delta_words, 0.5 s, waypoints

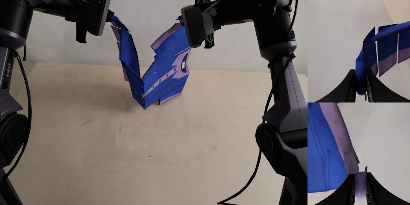R 86 302 503, -55 53 65, -32 -85 42, 11. L -128 292 507, 53 57 63, -35 82 -45, 12. Camera 708, 0 81 58, 100 0 0

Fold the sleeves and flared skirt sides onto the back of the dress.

R right 1 up 5 tipaway 1 close 11 L up 1 away 2 tipaway 0 close 12
